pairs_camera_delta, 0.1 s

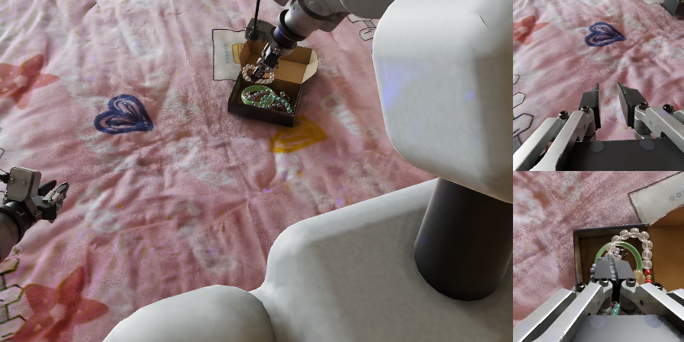R -6 -200 1249, -43 45 78, 33 -73 60, 3. L -359 27 1042, 15 -31 94, 98 16 -11, 19. Camera 1021, -1 -54 -84

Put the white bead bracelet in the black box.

R: position x=+0 y=+7 z=+13 rotation rx=+0.1 ry=+0.2 rz=+0.0 grip=-3 | L: position x=+0 y=+0 z=+0 grip=+2
